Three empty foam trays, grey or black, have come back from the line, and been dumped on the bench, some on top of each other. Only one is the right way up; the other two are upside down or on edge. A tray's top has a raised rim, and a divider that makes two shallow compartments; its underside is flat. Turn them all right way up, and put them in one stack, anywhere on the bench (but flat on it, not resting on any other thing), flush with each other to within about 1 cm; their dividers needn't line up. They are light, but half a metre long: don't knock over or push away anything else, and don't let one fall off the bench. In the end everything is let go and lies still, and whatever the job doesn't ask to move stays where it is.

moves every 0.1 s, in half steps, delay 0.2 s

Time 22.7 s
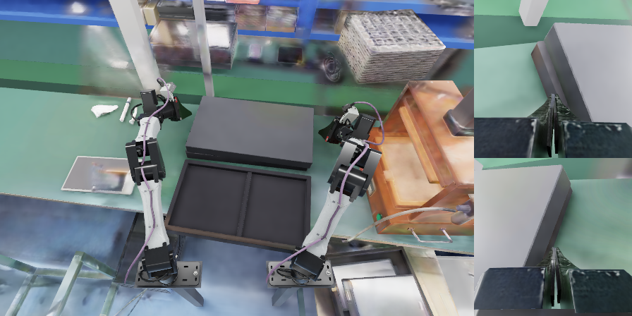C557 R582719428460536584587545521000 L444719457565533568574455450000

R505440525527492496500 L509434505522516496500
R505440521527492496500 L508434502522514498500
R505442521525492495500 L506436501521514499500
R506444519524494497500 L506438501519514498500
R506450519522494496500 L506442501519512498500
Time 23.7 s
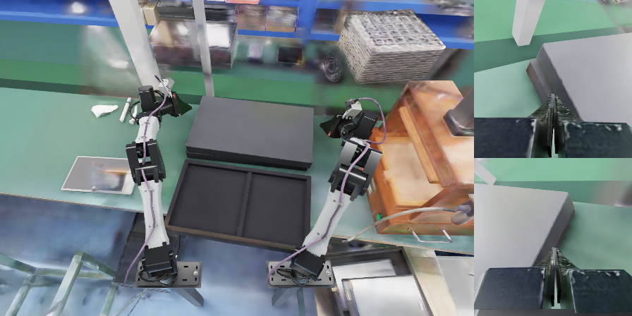C557 R583712433457525587586542530000 L445713459571524567569458441000

L501490498
L501490498
L500486500
L499482502
L499482502
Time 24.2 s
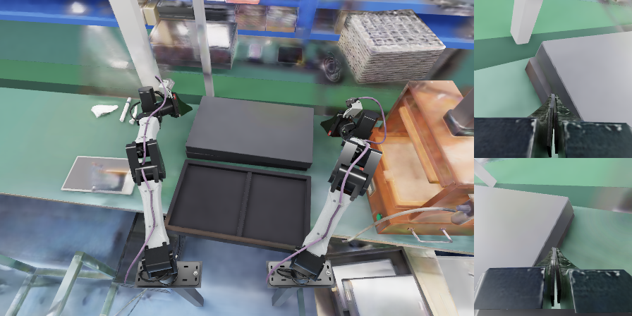C557 R583711433457524587586540531000 L445714458571524566569457441000

L499486502
L499494502
hold
L500508500
L500508500
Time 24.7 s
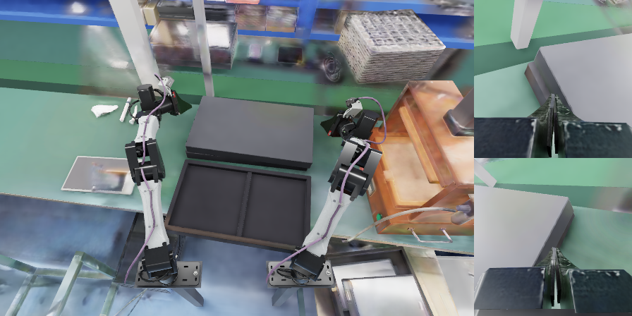C557 R583711433457524587586540531000 L445711458571523567569459440000

L500508500
L500508500
L500508500
L500508500
L499508502
L499508502
R493522501497500501500 L505532498496500500500
R487546504495498502500 L513558498493498501500
R478556507493498501500 L521570495492498503500
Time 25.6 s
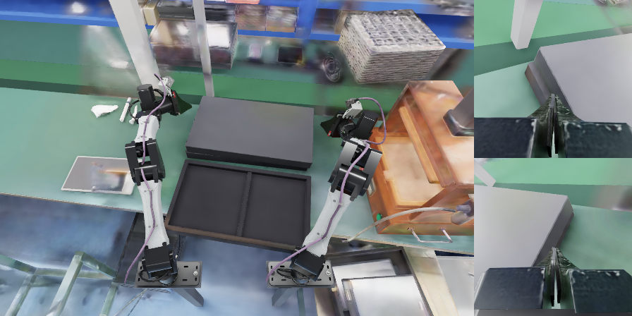C557 R583712433458524587586540530000 L445711458571523567569459440000

R472564510493498501500 L524570497492498503500
R464562513492498503500 L537546499
R452554514493496501500 L545528501501500503500
R450538514495496502500 L546520499499500502500
R452528514 L545500501
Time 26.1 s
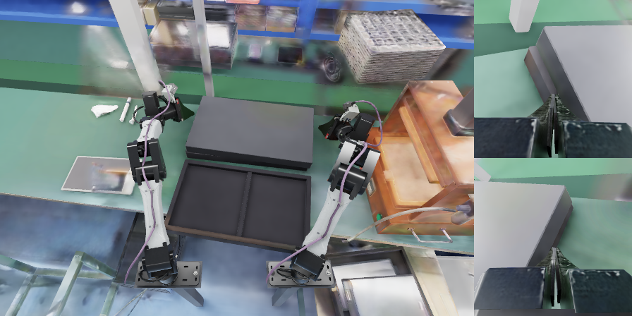C557 R582717433458527587586542528000 L448721456570528566570456444000

R458522512497498501500 L546494502500500500500
R462518512 L555494499
R461504509496498503500 L556484497496504498500
R457492509496496503500 L548474494495504497500
R453468507495494504500 L549450492495506497500
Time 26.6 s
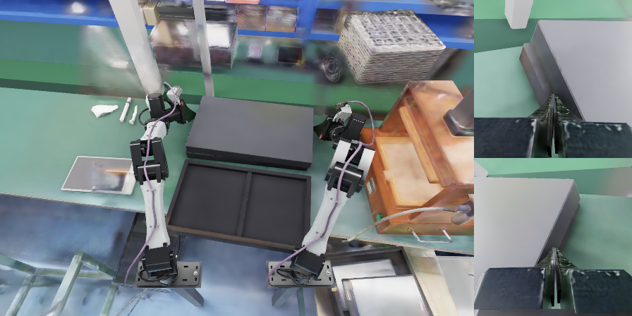C557 R577720434460530587587542526000 L451723457567529568573458446000

R453444505495492504500 L550428490494508495500
R450414501497490505500 L550398486494510495500
R446386499499488506500 L554372483497512494500
R445352494502486505500 L552348473498512495500
R441332488503486504500 L551334463498512495500
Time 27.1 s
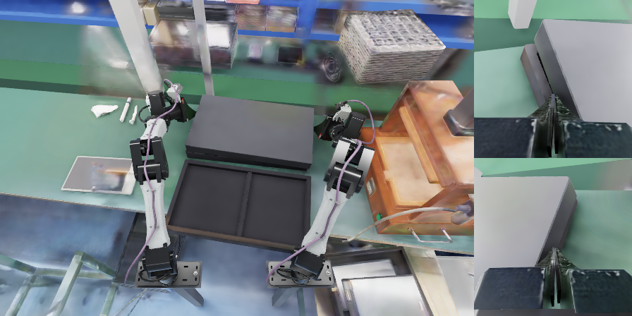C557 R577719434463534586588543520000 L451719456565533569575457450000

R442364490504486505500 L551372466497514494500
R439366475502484505500 L548374451495514493500
R435368460499482506500 L546380434490516493500
R431356442495480509500 L540374410485514490500
R434372454501480507500 L542396423488516489500
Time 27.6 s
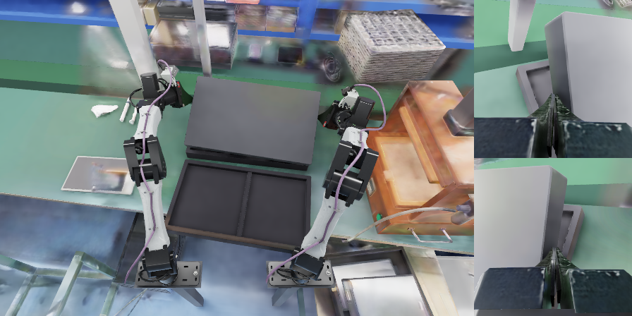C557 R577699431465536587589543518000 L450696454563533571577460450000

R435362446503478506500 L542394414489516490500
R433372438503478508500 L539408408488516489500
R429370425503478508500 L533414393486516488500
R431388442507478508500 L536434413489516487500
R431392451517476507500 L538436423498516486500
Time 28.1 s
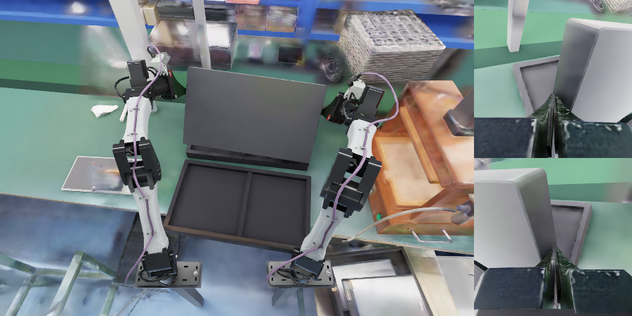C557 R574682421465539585589544516000 L448676443561535571579460453000

R434402457522476505500 L539442430506518485500
R436416462531476505500 L542452441515518483500
R435422469541474503500 L543440457532520483500
R439424482551474502500 L548432473546522481500
R443420493559474499500 L552426482555524481500
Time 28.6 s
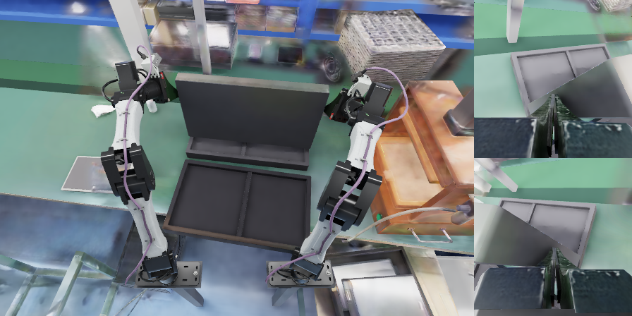C557 R572670413466535587589541519000 L444669431559534573580460455000

R446416504563474496500 L555424495560526484500
R448410509566474494500 L555422499562526485500
R450406522570474491500 L555420511563528488500
R452408527568474490500 L555424515562528489500
R457418536567474488500 L555434524561528491500
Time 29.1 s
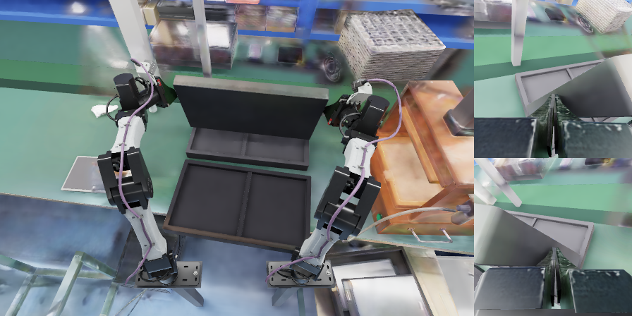C557 R572668414467511594591531528000 L444666433559508580579471446000

R459440544562474489500 L553468532554526492500
R462462548557476489500 L552498543547524493500
R460468547556478488500 L549498544547520493500
R461460541556480488500 L547480540548518494500
R461448536555482486500 L543468529547516495500
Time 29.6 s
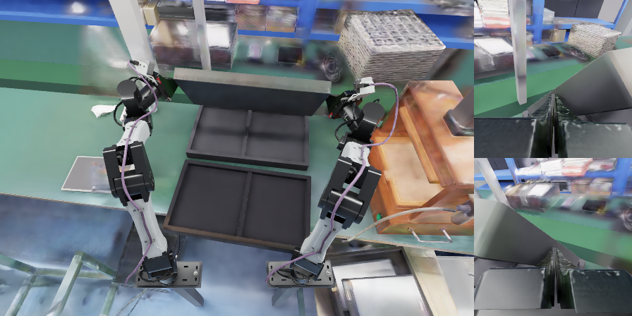C557 R573663422464486592591517538000 L446660440562483577575486436000

R462438530552484486500 L542466524543514495500
R460438516540484487500 L539476511529514497500
R462450512534486491500 L537492510522512496500
R461460514530486491500 L536502512516512495500
R466472518527488491500 L536508517516512495500
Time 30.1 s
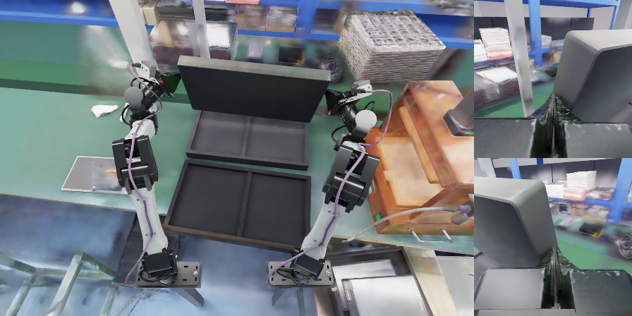C557 R574662428460469586590504543000 L447657446564466569573501432000

R465484520523488494500 L535516520514510494500
R465486520523488494500 L535518520513510493500
R466482518522488496500 L534514517512510495500
R464478513518488496500 L532510512507508495500
R464478508515490497500 L532508508503508495500
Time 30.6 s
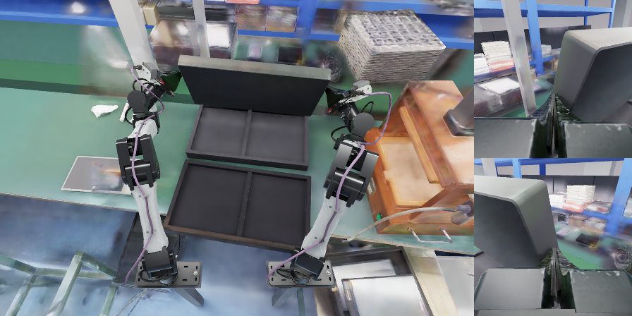C557 R574661430458462582590497544000 L447657448565459564572508431000

R463476506513490496500 L530508507501508494500
R465478507511490497500 L530510507501508494500
R464482508510490498500 L530510507500508496500
R464484508510490498500 L531516505498508495500
R465488507507490499500 L529514501497508496500
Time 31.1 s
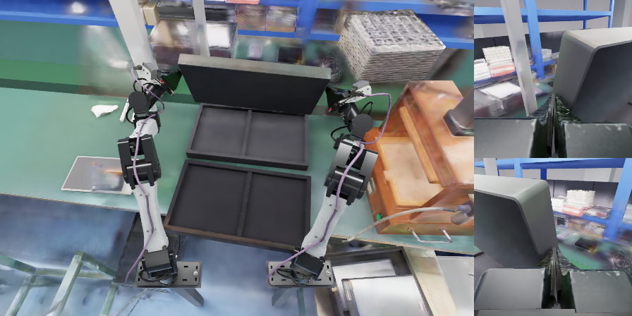C557 R574660431457459581589494544000 L447656449565457562572510431000

R467494503503490499500 L526506498498508499500
R468498501501490498500 L525498495501508503500
R471502499499490497500 L527494491503508504500
R471504499499490497500 L525498491500508504500
R473508500496490498500 L524504492500508504500
